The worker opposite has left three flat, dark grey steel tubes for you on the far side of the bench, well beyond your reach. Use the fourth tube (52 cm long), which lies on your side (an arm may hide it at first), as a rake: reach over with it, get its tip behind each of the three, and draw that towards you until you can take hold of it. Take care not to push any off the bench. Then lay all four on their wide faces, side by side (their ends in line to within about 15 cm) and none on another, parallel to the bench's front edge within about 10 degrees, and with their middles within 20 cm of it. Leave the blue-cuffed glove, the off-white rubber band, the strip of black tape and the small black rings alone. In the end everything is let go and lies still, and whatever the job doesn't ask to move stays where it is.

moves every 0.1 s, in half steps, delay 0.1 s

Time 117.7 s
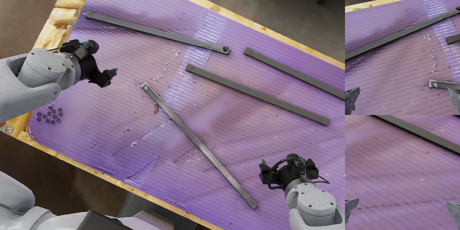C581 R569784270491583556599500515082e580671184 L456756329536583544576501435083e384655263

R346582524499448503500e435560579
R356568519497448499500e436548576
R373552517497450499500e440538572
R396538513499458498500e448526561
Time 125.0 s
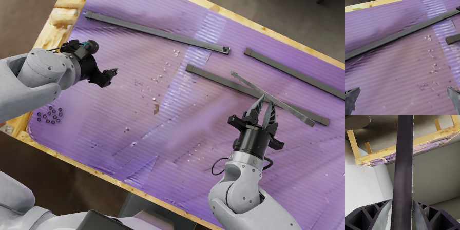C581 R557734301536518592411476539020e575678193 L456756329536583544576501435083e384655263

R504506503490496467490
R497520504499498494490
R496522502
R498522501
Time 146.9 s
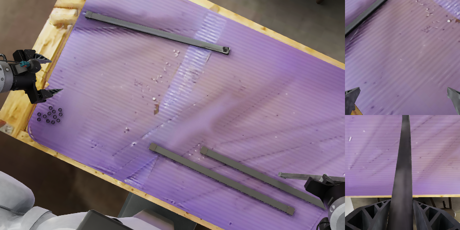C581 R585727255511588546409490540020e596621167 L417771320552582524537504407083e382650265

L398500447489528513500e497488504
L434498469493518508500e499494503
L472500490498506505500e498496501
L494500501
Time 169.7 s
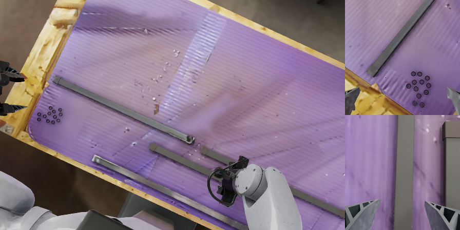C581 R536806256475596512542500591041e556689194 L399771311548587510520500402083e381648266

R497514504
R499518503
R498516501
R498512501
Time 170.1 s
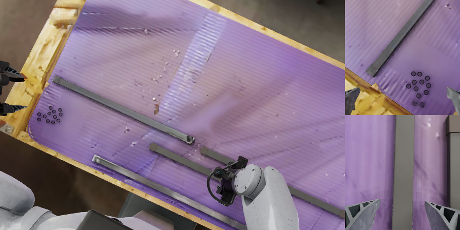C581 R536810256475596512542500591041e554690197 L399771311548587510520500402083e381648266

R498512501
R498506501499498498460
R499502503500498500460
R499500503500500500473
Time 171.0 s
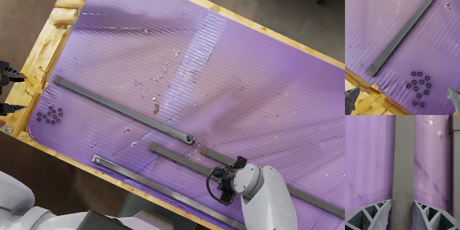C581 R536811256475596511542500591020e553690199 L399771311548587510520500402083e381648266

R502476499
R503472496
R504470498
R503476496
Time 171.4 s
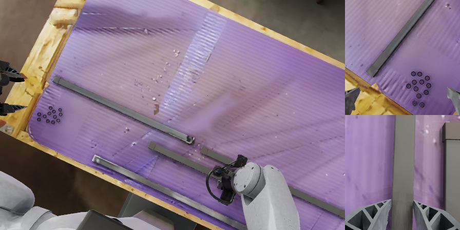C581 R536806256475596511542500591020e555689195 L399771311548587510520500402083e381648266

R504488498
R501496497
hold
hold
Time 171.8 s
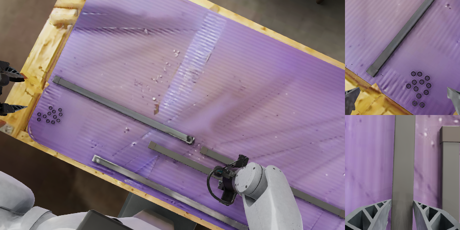C581 R536804256475596511541500591020e556689193 L399771311548587510520500402083e381648266

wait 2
R455504501e488504504
R358510500e459514512
R278506494e437522522
R302496488502494504490e442516519
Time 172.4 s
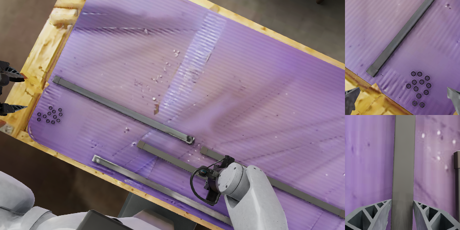C581 R520806256477597511544500590020e553690194 L399771311548587510520500402083e381648266

R403494492502494504490e471508509
R478498500
hold
hold
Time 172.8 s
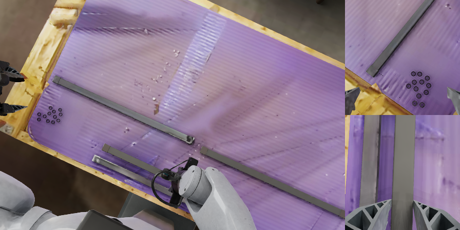C581 R502805254475596511541500591020e546692196 L399771311548587510520500402083e381648266

hold
R499506503
R499514503
R501520502
R499524503
R499520503
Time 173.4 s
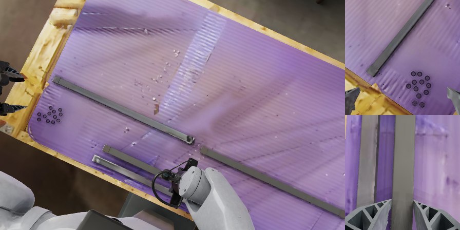C581 R502808254475596511541500591020e545692198 L399771311548587510520500402083e381648266

R499512503
R499506503500500500514
R499502503500500500508
R499498503500500500505
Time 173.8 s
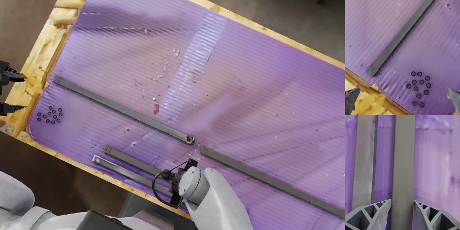C581 R502811254475596511541500591025e543692199 L399771311548587510520500402083e381648266

R501500502
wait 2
R500488500
R500476500
R501472497500500500515
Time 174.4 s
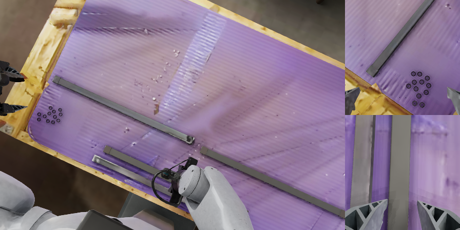C581 R501809255475596511541500591027e544692199 L399771311548587510520500402083e381648266

R502472495500500500515
R502472495500498500508
R503472496
R503472496
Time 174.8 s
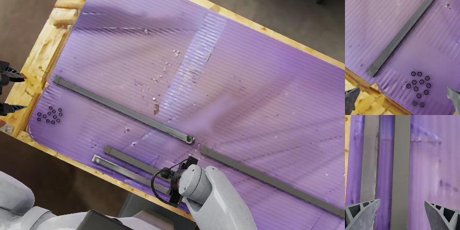C581 R501803255474596511541500591041e547692196 L399771311548587510520500402083e381648266

R503484496
R503496496
R503502496
hold
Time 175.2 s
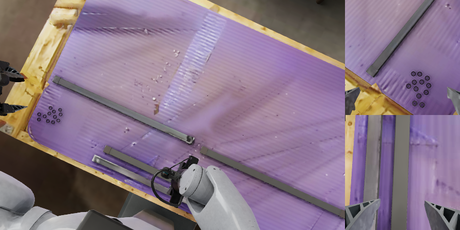C581 R502800255474596512541500591041e550691194 L399771311548587510520500402083e381648266

hold
R539514498497500495500e512496505
R646538498493496483500e542486521
R773548504489496470500e579470538
R709528508492500477500e558476528
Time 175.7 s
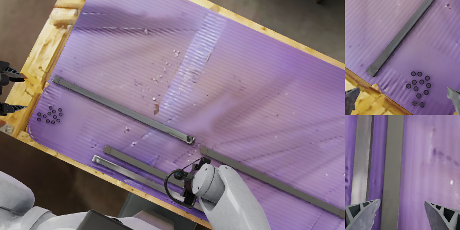C581 R519805253480598507538501592041e554689196 L399771311548587510520500402083e381648266

R732506507492504477500e560470529
R755490495491504478500e566462531
R746480496493510474500e560462525
R611484501498506488500e527482513
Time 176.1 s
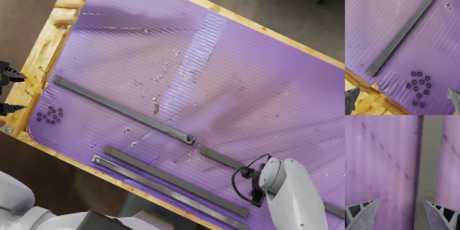C581 R567807253497600501540500592041e566683202 L399771311548587510520500402083e381648266

R522494504
R497500504
R497500504
R497498504
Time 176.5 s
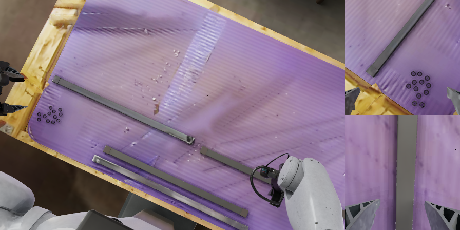C581 R576805253501600500541500591041e569681203 L399771311548587510520500402083e381648266

R499498503
hold
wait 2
R501512502
R502522504
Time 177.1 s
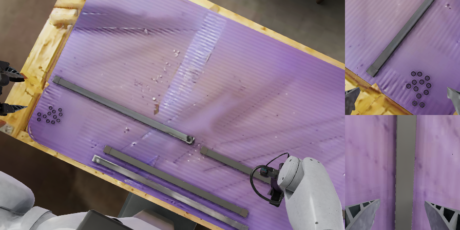C581 R576806253500600500542500591041e569682204 L399771311548587510520500402083e381648266

R497526504
R496524505
R496520502
R496516502
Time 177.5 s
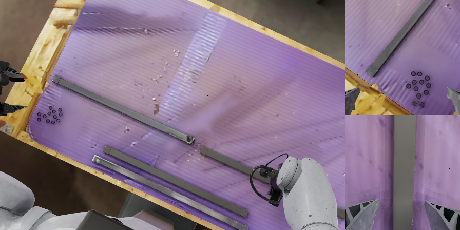C581 R576810253500600500542500591041e565683208 L399771311548587510520500402083e381648266

R496508502500498500460
R497502504500498500460
R499500503500500500473
R498500501500500500481
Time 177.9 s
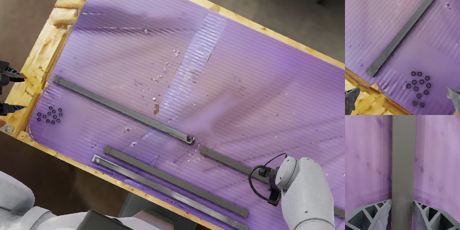C581 R576812253500600500542500591020e563684210 L399771311548587510520500402083e381648266

R498500501500500500481
R500500500500500500481
R500492500
R498484501
R502476499
R503472496
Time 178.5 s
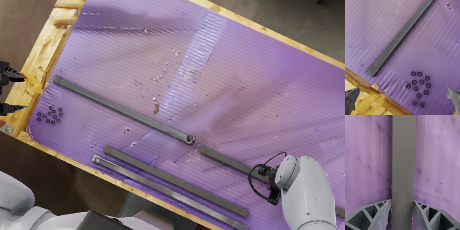C581 R575809254500600500542500591020e565683208 L399771311548587510520500402083e381648266

R504472495
R503472496
R504470498
R504470498
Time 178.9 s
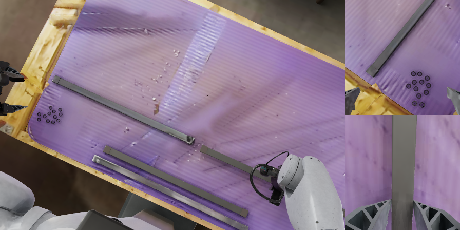C581 R575804254500600500541500591020e570681203 L399771311548587510520500402083e381648266

R504470498
R503474496
R501486497
R501496497
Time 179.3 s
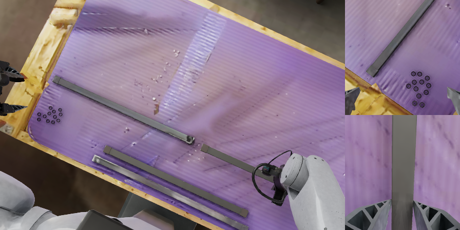C581 R576798254500600500541500591020e574679199 L399771311548587510520500402083e381648266

hold
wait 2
R481508503e492506506
R430524512499502503490e471520518
R357540525e442536535
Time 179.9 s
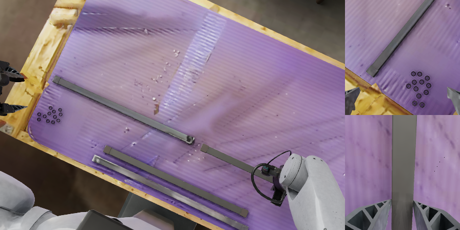C581 R573799254501600500543500591020e572680200 L399771311548587510520500402083e381648266

R297544534498500505490e414546547
R264534536498498505490e394546553
R260518537e387538552
R277500531504494503490e391526546
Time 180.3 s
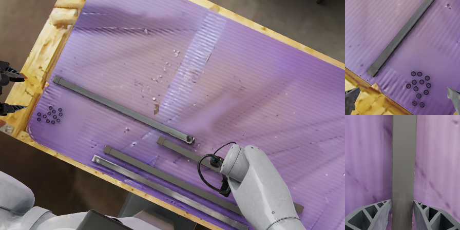C581 R537807259500600498544501590020e557687208 L399771311548587510520500402083e381648266

R321488524503492501490e410514536
R384486515e440506523
R451492510e473502509
R490500503
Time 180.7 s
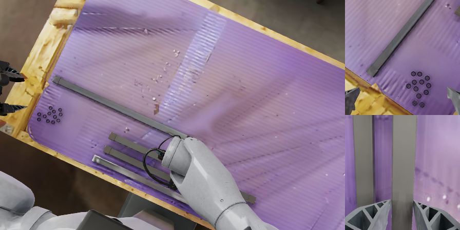C581 R507805263499600499541501591020e541690215 L399771311548587510520500402083e381648266

hold
hold
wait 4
R500508500
R500514500
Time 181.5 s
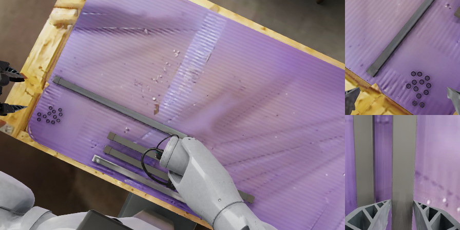C581 R506806264500600500541500591020e540690215 L399771311548587510520500402083e381648266

R499518498
R497520499
R497516499
R497512499
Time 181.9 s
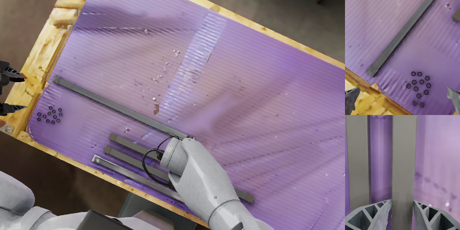C581 R507809263500600500540500591020e537690217 L399771311548587510520500402083e381648266

R498510501
R498506501500502500514
R497500504500502500508
R498498501500500500505
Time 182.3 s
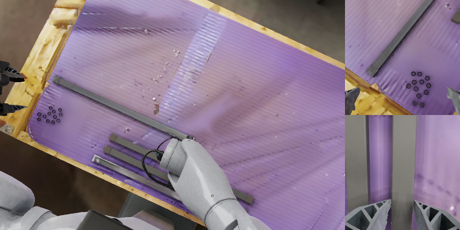C581 R506811263500600500541500591025e534690218 L399771311548587510520500402083e381648266

hold
hold
hold
R502488499
R500476500
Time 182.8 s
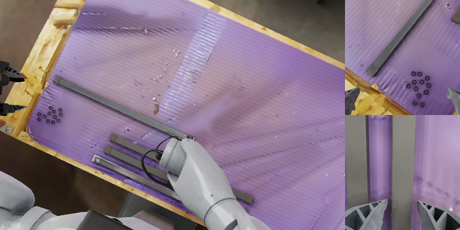C581 R506810263500600500541500591027e535690217 L399771311548587510520500402083e381648266

R501472502501500502515
R503472501502500499515
R504472498502500499508
R500484496
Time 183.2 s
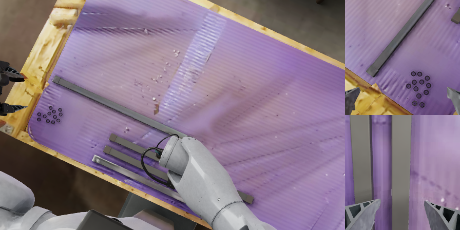C581 R506805264500600500542500591041e540690215 L399771311548587510520500402083e381648266

R504496498
hold
hold
hold
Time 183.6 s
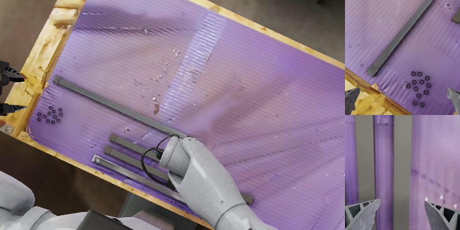C581 R506803264500600500542500591041e542690213 L399771311548587510520500402083e381648266

R505502493496502502500e504500495
R525506474494510510500e522502477
R555508453491520518500e547502448
R595506435491530521500e568496424
R632492433493536522500e582486406
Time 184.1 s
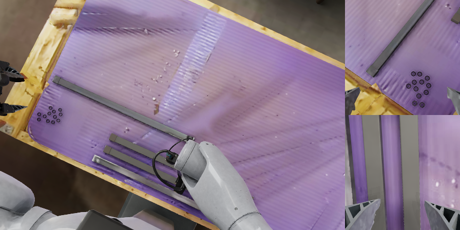C581 R512804258490599497549508587041e548690207 L399771311548587510520500402083e381648266

R670474436499538519500e590470392
R702450446506534512500e596452389
R718424456513526504500e593436393
R721402466517516498500e585424404
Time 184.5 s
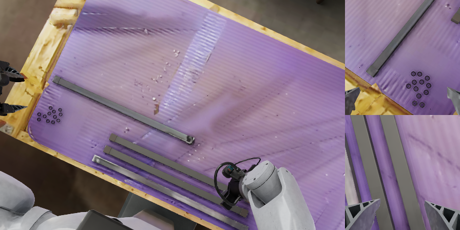C581 R545796248476597503567514573041e565683188 L399771311548587510520500402083e381648266

R701388474517506493500e574420421
R666388485517500489500e561424439
R621404493512496489500e543436457
R569440493508494494500e526460475
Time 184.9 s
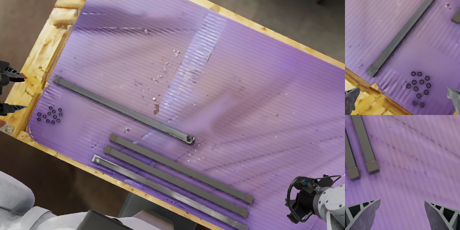C581 R581774245480597516570503571041e578670173 L399771311548587510520500402083e381648266

R528476497e511482490
R504496495
hold
hold
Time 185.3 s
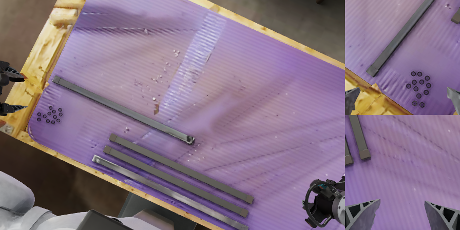C581 R587769245481597518569500573041e581665170 L399771311548587510520500402083e382649266

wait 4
L510516488496502502500e504512500
L540558461488508506500e520540503
L589606433480516513500e546574510
L641632424478530518500e575596522
L680628442484544522500e604602536
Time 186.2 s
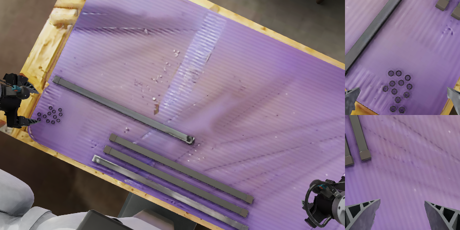C581 R587769245481597518569500573041e581665170 L409787300540592496511491401083e388658267

L701602483498554526500e627590549
L701566530514560527500e640566556
L687530569526558525500e635540556
L650502584531546520500e612518545
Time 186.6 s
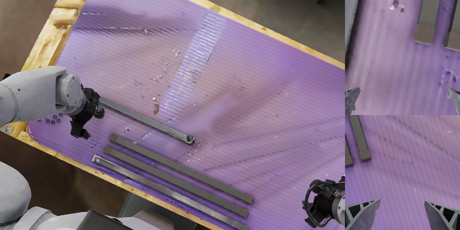C581 R587769245481597518569500573041e581665170 L445806298515598487475491404083e411674275

L599490564522530511500e571506528
L540494529509512504500e529500512
L504498507
L495500503
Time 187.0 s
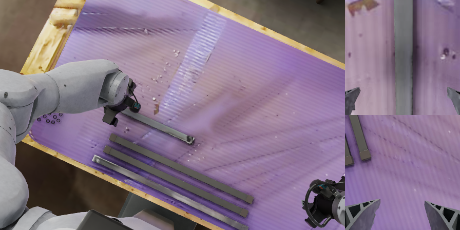C581 R587769245481597518569500573041e581665170 L462805307506600497459500409083e425676281

L497500504
hold
hold
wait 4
L499504498500500500460
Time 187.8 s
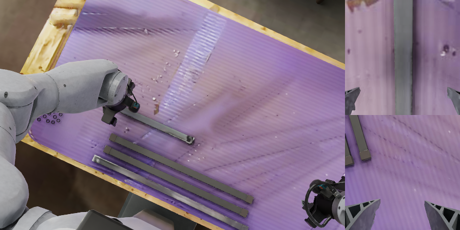C581 R587769245481597518569500573041e581665170 L461805308506600497459500409083e425676281

L500508496500500500460
L500514496500500500471
L499516494499500498490
L499522494
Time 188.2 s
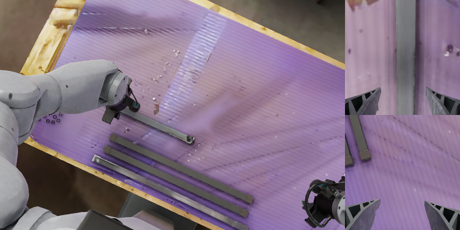C581 R587769245481597518569500573041e581665170 L462807308506600498459501409041e427677280

L499526494
L501522493
L499516494
L497510495498500501460
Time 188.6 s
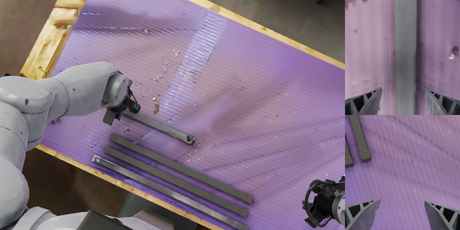C581 R587769245481597518569500573041e581665170 L462811308507600498459501409040e431679279

L499504494498500501460
L499502494498500501475
L499502494500500500481
L499502494500500500481
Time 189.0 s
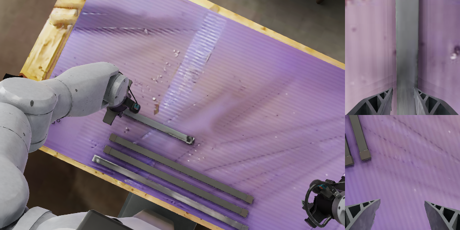C581 R587769245481597518569500573041e581665170 L462811308507600498459500409020e433680278

L499502494498500501481
L499494494
L499486494
L497476499
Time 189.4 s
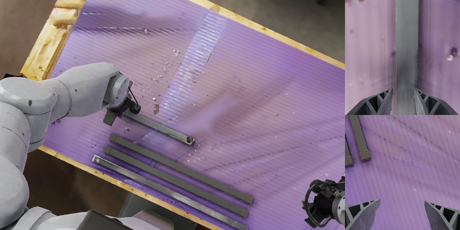C581 R587769245481597518569500573041e581665170 L462811307506600497459500409020e431679279

L499470503
L501468506
L503468505
L503468505
